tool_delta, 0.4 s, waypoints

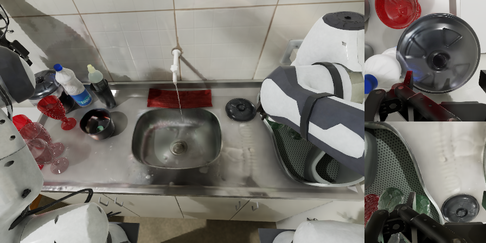R 263 533 340, 3 100 8, -96 0 29, 88. L -686 501 629, 5 100 -1, -99 5 14, 88. Camera 914, -5 83 55, 100 7 0

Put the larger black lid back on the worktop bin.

done
